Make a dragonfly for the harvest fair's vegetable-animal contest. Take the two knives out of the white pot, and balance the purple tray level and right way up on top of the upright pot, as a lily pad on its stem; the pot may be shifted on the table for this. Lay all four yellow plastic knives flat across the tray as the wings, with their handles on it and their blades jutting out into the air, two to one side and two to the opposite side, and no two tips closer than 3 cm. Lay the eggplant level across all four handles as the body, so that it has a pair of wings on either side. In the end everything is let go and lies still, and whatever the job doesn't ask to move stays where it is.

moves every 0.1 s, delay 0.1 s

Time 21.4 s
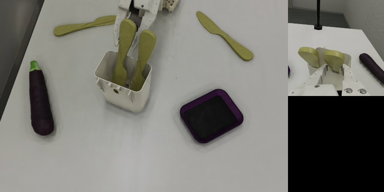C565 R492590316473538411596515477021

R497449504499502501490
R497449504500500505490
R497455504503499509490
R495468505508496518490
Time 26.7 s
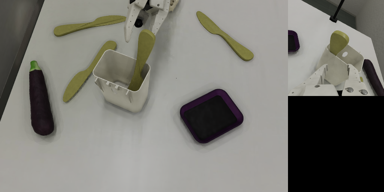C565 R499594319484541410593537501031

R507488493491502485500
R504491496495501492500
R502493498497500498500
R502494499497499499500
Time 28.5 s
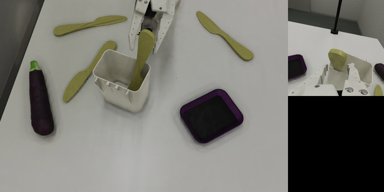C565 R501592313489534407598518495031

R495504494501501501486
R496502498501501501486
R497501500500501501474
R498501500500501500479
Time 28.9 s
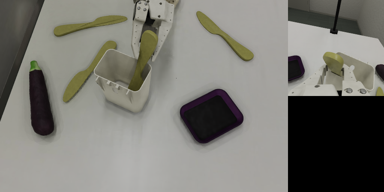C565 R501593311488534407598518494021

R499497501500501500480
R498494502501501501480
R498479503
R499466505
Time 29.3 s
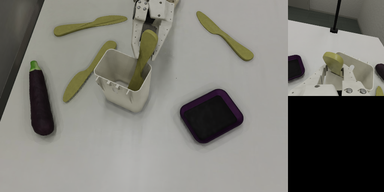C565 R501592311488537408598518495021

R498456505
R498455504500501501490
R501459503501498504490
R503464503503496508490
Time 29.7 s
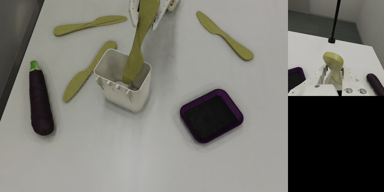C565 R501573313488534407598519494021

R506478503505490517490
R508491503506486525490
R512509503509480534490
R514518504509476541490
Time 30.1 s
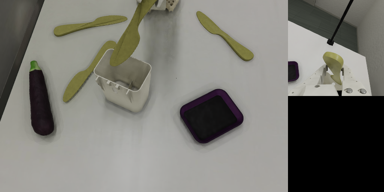C565 R503565314491537408588547510021

R515526505509474542490
R515530505509473542490
R516530506508472542490
R516530507507471541490
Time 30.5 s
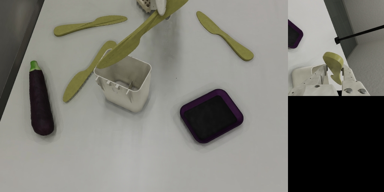C565 R509574316500546411532584544021

R515531507505470540490
R516532508504469540490
R515533509503468539490
R515533509502467538490
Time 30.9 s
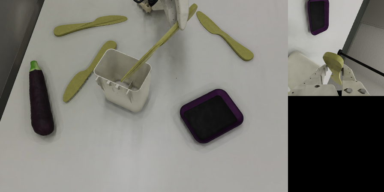C565 R516585319510554416458578546021

R514533510501466538490
R514533511500465537490
R513533511499464537490
R512533512498463536490
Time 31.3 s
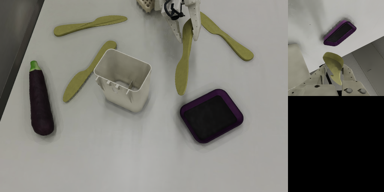C565 R522597322518561423408538509021

R512533513498462535490
R511534514498461535490
R509534514498463532490
R508533513498466529490
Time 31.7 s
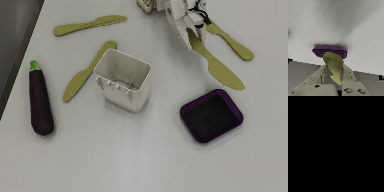C565 R528607326526566430412487455021

R505530511499476520490
R502527509501486512490
R498523507502493507504
R497520507504498504500
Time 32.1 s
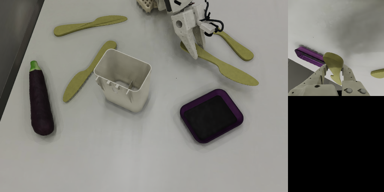C565 R531617328530569434434465433021

R497514506504499503514
R497508506503499503511
R497505505502499502508
R497506505502499502500
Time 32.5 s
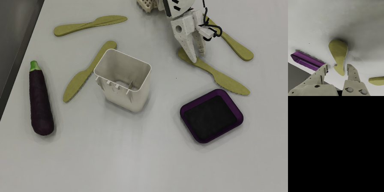C565 R530620328530570436435465432030

R497507506503499503500
R498505505502499502500
R498504503
R499502502
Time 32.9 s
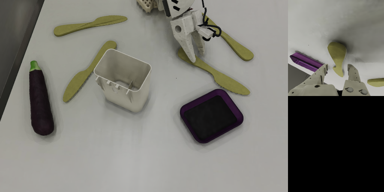C565 R530620329529571436436465432031

R499501502
hold
hold
hold
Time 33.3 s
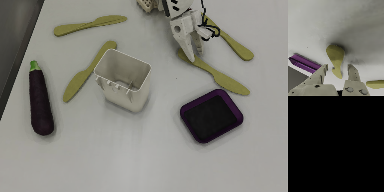C565 R530621330529572437436466431031

hold
R500498499
R500495498
R500489497498501499500
R501484495498502498500
R501483493500507494500
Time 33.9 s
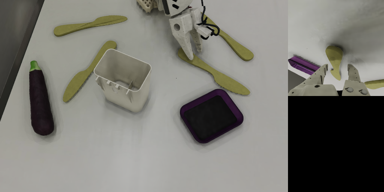C565 R529621332527576441437467429031

R500482491501513490500
R500486489505525481495
R499491486509535474495
R499494483511539472492
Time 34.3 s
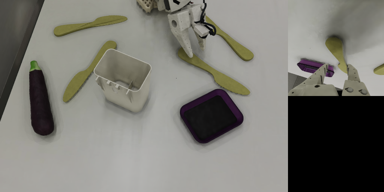C565 R529617330526576440416487447029

R499496481512542471495
R500496477512542471495
R502496473511542471500
R503497468511543472500
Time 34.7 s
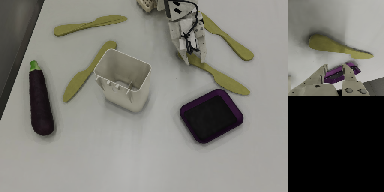C565 R528617323521579443405531508022

R503498464511543473500
R502498465509538476500
R502498468507533480500
R501498477504523486500
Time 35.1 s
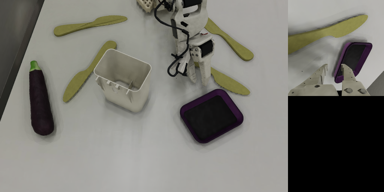C565 R530618311518582445444554562021

R500497484502514491500
R499496490500508495500
R500495493498503498500
R500496495
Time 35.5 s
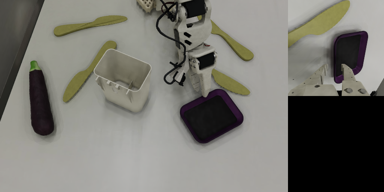C565 R530618307517583446461556573021

R500496495
R500496495
R500496495
R500498497
hold
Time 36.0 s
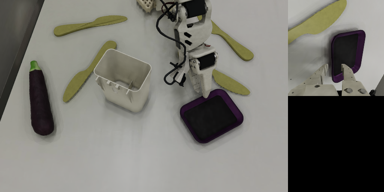C565 R530617306517582445462557573021

R500499499
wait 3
R500500498
R501500496499500500500
R502504495
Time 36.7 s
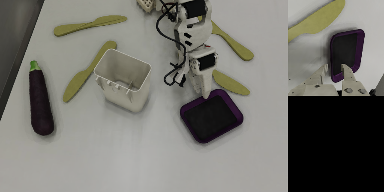C565 R530617305517582445462557573021

R502508494
R502508492
R502507492
R502504495499500500490
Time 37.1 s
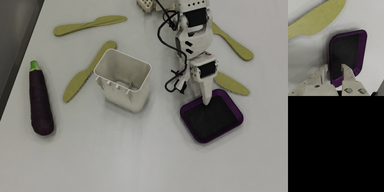C565 R530620303517582445462557573021

R501502498500500500490
R501500498500500500483
R501499499500500500487
R500497499499500500492
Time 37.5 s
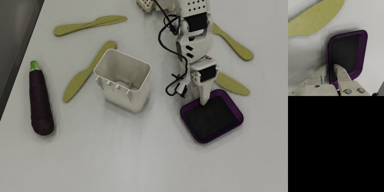C565 R531621302517582445463557573009

R501495499499500500492
R501488500499499500492
R500482500
R497471501498497502492
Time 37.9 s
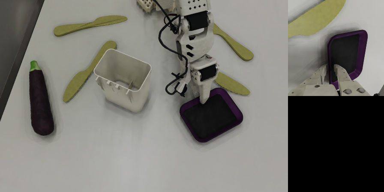C565 R530621303516584448462554575009

R496461501495494504492
R491451503493491506492
R487448506493490508492
R480451506493497506492
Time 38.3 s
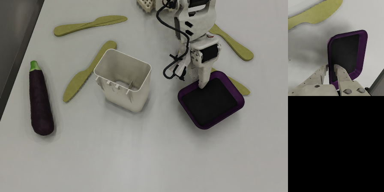C565 R527607306513585450452550572009

R475456506494503504492
R467467505496513500492
R463473505496521497492
R457485508497530493492
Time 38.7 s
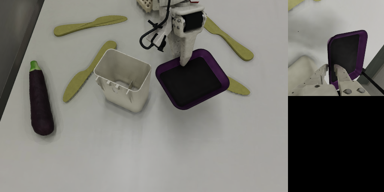C565 R515593308504585447457550576009

R453492510496536491492
R458498513498533491492
R466501514499529492492
R478501511499519495492
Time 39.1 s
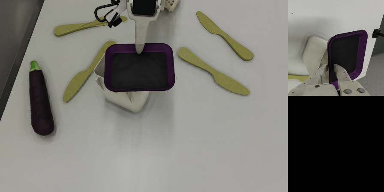C565 R497589312488582445504556583009

R487500508499511498492
R495500505499505499492
R499500503
hold
